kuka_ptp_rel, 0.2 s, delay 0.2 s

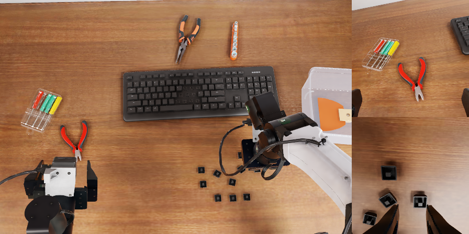R joints 17 87 47 -47 0 15, 235 -179 48, 3 1 -100, 2 -100 -1, 27. L joints -1 1 9 -32 -5 9, 214 263 134, 90 9 -43, 1 -98 -18, 94. Camera 27 35 897, 36 -2 -93, -3 -100 1

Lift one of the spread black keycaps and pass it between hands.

R: PTP_REL {A1 5.49, A2 2.31, A3 2.14, A4 0.20, A5 -0.28, A6 5.39}
R: GRIP(26.9)
L: GRIP(94.4)
